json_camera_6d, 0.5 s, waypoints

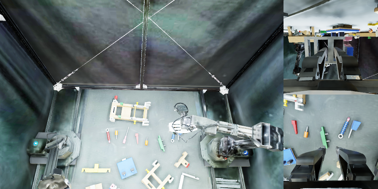R 188 207 1076, -22 36 90, 97 1 24, 20. L -134 528 1033, 59 -56 59, -78 -57 24, 13. Camera 1236, 3 -44 -90
{"right": {"position": [0.188, 0.207, 1.076], "rotation": [-0.075, -0.931, 0.356, 0.972, 0.012, 0.236], "gripper": 0.020}, "left": {"position": [-0.134, 0.528, 1.033], "rotation": [-0.200, 0.604, 0.771, -0.783, -0.571, 0.244], "gripper": 0.013}}

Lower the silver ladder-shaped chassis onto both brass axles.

{"right": {"position": [0.217, 0.148, 1.105], "rotation": [0.184, -0.915, 0.359, 0.962, 0.243, 0.128], "gripper": 0.021}, "left": {"position": [-0.102, 0.435, 1.032], "rotation": [-0.276, 0.737, 0.617, -0.941, -0.338, -0.017], "gripper": 0.000}}
